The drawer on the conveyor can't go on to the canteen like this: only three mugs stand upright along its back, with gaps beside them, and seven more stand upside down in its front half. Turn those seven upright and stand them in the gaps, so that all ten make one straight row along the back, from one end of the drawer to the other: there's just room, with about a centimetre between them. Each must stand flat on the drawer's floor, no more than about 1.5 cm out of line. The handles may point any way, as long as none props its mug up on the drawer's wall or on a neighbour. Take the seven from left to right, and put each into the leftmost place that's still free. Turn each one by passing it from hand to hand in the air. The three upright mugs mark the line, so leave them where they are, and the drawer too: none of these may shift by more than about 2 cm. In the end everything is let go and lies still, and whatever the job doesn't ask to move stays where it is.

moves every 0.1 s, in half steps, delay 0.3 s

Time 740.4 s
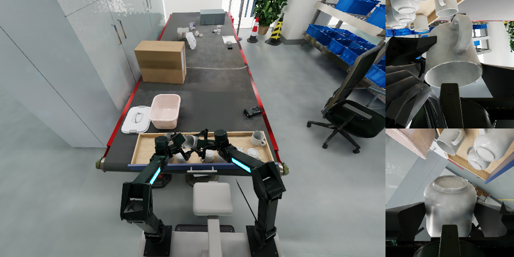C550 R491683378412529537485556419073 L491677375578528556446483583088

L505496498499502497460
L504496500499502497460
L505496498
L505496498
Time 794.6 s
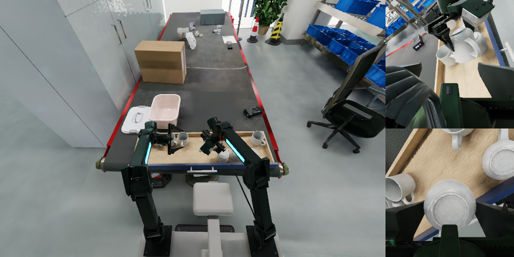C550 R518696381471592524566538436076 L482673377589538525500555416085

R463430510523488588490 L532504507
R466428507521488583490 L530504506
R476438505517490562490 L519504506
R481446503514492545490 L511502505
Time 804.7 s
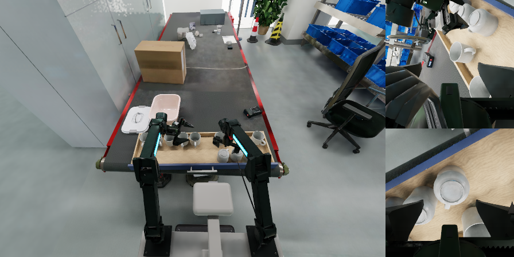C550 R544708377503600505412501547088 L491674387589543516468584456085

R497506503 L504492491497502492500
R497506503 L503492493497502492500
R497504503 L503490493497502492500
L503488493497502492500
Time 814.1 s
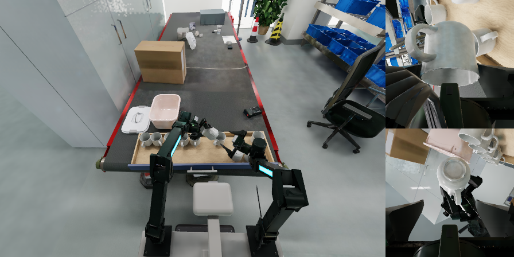C550 R541678382426510567439534428088 L518684400578555529443582498073

R547546502432564502500 L507540535553530559490
R548546499432564502500 L504564536550530562490
R550548495432564502500 L502578536548530562490
R551550491432562502500 L506576533539526551490
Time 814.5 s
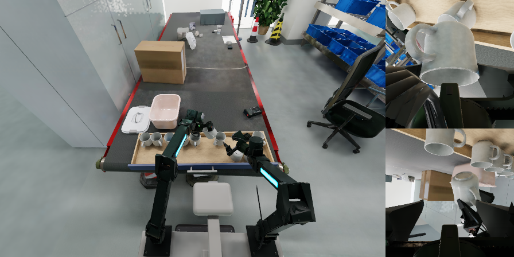C550 R548684383455539580415507449088 L519689407561568540421552533073

R550550489430562501500 L506574531532524542490
R548548484430564501500 L504566521521514526490
R547548481431564499500 L503560514514508513490
R546544478435560499500 L503542512508502501490
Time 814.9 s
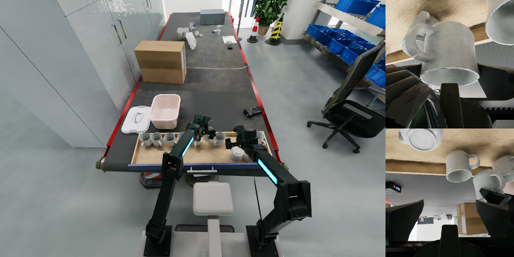C550 R556689385485569571401493485088 L519705412543577547418511556073

R543540475439554500500 L504530510507500499490
R532532475454540500500 L505514509505500498490
R526524474468528499500 L500512504
R518514479482514497500 L497508501
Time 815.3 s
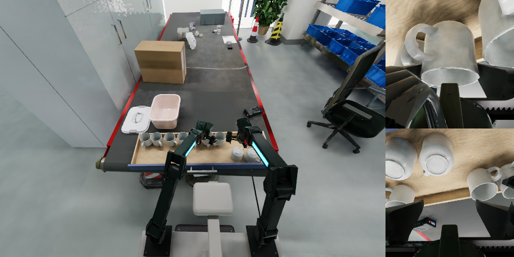C550 R564695385506592538405495529088 L520718413539577550421500561073

R509508484490504498500 L497508501
R507508488493502497500 L496508498
R506506492494500498500 L496508498
R506506492494500498500 L496508498
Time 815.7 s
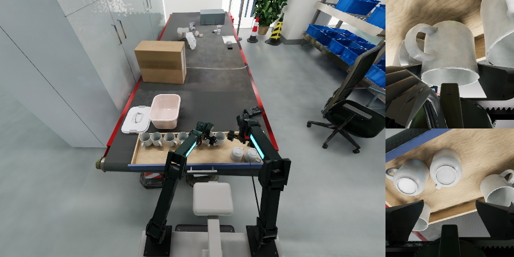C550 R566697383510596526409498541088 L520718414540576551421500561073

R506508492494500498500 L496508498
R505506493 L496508498
R504504495 L496508498
R503502497 L496506498
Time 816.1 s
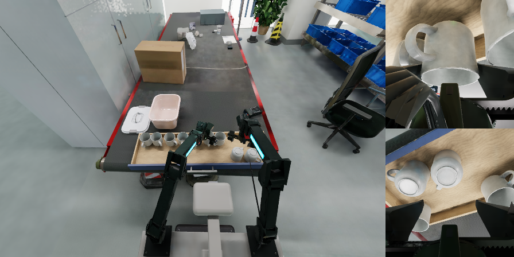C550 R566697382510596524409499541088 L520718414540576551421500561073

L496506498
L496506498
L496506498
L496506498
L496504498
L496504498
L496504498
L496504498
L498504499
L498504499
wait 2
L498502499500500500514
L499502497500500500513
L499500497500500500511
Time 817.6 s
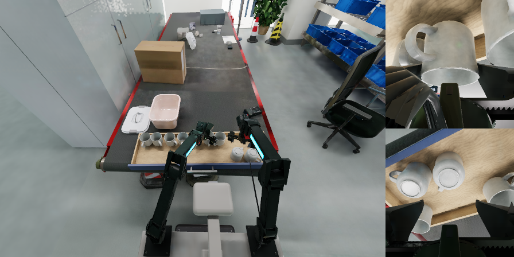C550 R567698382510597523409500541088 L521718414540576552421500561073

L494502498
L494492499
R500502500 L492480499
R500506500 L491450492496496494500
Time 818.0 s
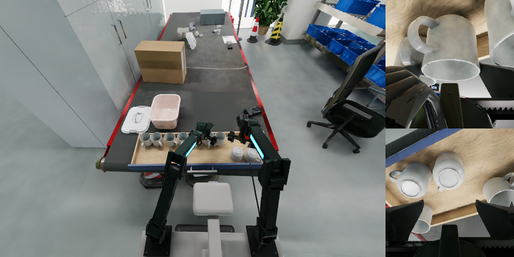C550 R567698382510597523409500541088 L521718414542575551422501562084

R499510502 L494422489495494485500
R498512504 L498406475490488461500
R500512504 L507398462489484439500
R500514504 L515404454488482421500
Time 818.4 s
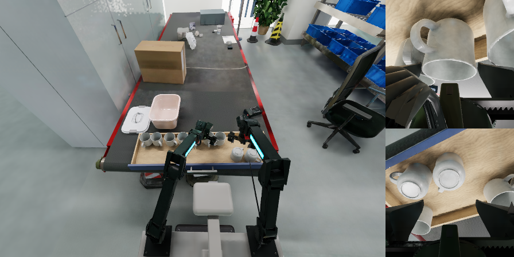C550 R567699381511597523409500541088 L519716412541577549420505559085

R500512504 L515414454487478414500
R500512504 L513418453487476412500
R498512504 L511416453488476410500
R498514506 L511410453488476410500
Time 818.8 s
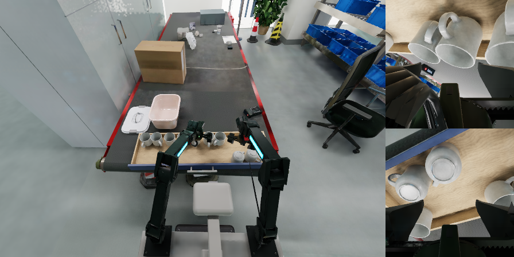C550 R567702381511597522409500541088 L515705404558567546419542542085

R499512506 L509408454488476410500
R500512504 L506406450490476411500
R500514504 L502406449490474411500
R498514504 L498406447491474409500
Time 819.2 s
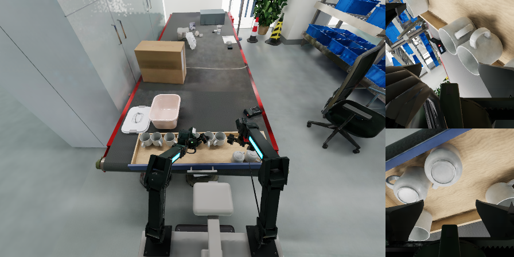C550 R567704381511597523409500541088 L513698392577536553452587511085

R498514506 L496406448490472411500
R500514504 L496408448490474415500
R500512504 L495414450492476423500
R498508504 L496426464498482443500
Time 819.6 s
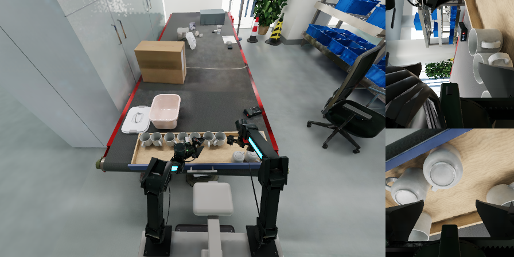C550 R567707381511597523409500541088 L511692384576508565496600492085

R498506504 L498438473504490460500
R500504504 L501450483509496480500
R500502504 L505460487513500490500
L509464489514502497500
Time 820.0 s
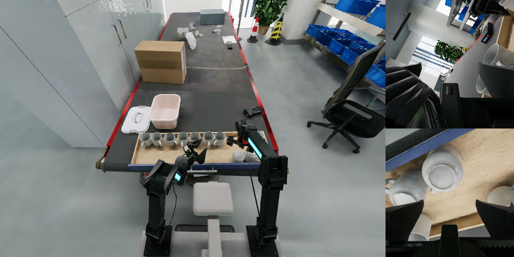C550 R567709381511597523409500541088 L509684376564488576537591483085

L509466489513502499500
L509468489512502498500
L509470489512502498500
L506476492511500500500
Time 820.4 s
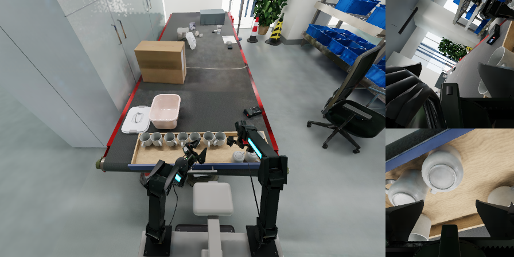C550 R567709381511597523409500541088 L509683376561485578543589483085

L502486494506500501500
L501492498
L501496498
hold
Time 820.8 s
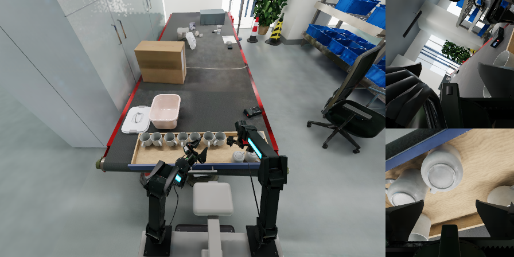C550 R567709382511597523409500541088 L509680375561482577543589487085

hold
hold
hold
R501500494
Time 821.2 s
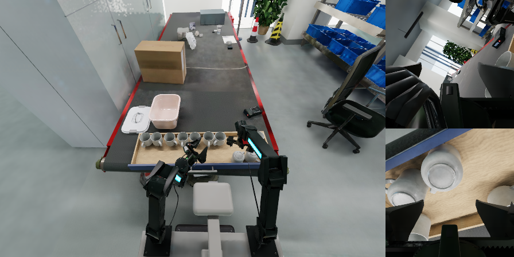C550 R567709382511597523409500541088 L509679375561481577543589488085

R500500485
R500500470
R499496462
R498496469
R499496478
R498498488
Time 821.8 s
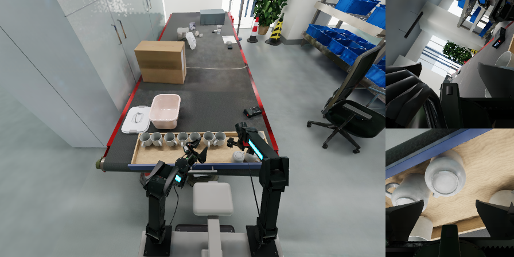C550 R567710377511597523409500541088 L509679375561481577543589488085

R498496495
hold
hold
hold
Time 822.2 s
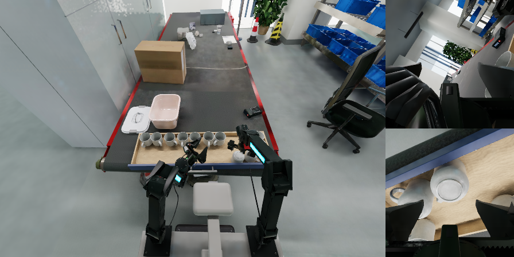C550 R567710374511597523409500541088 L509679375561481577543589488085

hold
hold
hold
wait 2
R500508500
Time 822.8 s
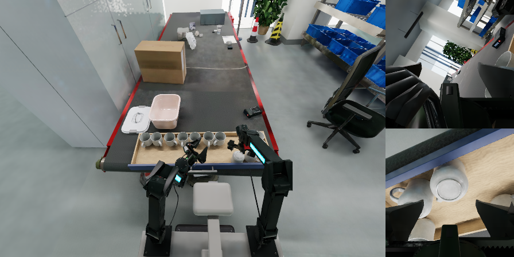C550 R567709374511597523409500541088 L509679375561481577543589488085

R500518500
R499534502
R499548502
R501554503
R500552504
R499542506
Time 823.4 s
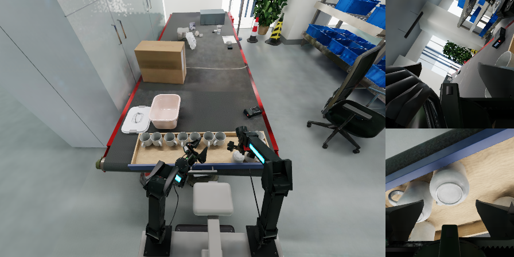C550 R567713374511597523409500541088 L509679375561481577543589488085

R500534504
R500522504
R500516504
R501510503
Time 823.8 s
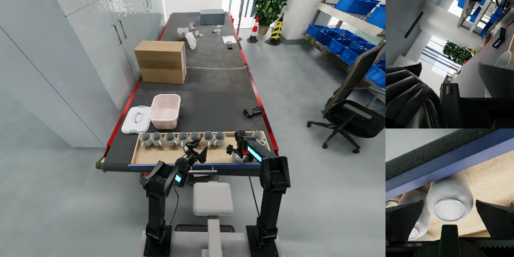C550 R567722374511597523409500541088 L509679375561481577543589488085

R500508500
R500506500498500499460
R500506500498500499460
R500504500498500499460
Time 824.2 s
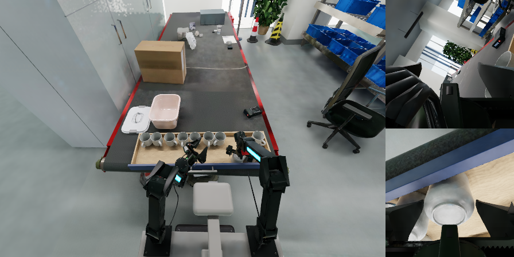C550 R567724374511597524409500541088 L509679375561481577543589488085

R500504500500500500460
R500504500500500500460
hold
hold
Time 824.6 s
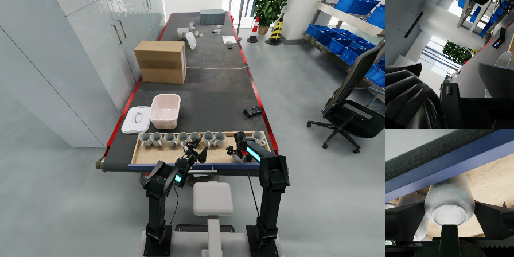C550 R567724374511597523409500541075 L509679375561481577543589488085

R500490500
R500476500 L501500498
R494436499504498502490 L503500493
R488398502509494504490 L505498489
R463366506528484512490 L504498486
R440360503542472520490 L502498486
R415378501556462526490 L503498484502498501500
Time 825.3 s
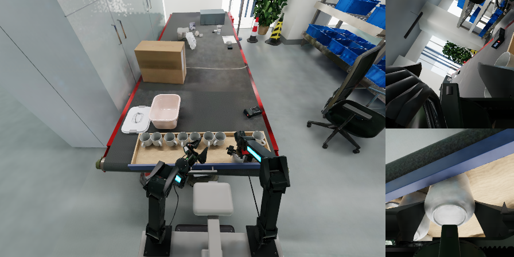C550 R567719373511597523409501541075 L510679374562481576543589487085

R404394507566456530490 L503498484
R395410512571454532490 L504498484
R393414516577452535490 L504498486
R393414516579452534490 L502498486501498503500
